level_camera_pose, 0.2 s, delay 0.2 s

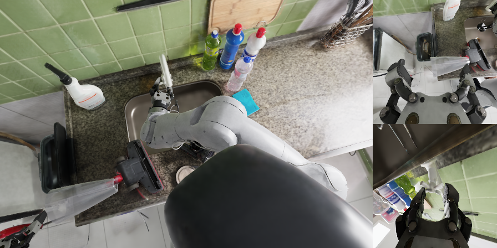R -98 743 394, 6 24 97, -90 -41 15, 44. L -441 554 -97, -15 61 78, 98 1 18, 121. Camera 956, 0 96 27, 100 0 0
R476686349506524597410459515044 L390638226485561578598501518121

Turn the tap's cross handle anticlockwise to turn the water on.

R476687349500522598400498501034
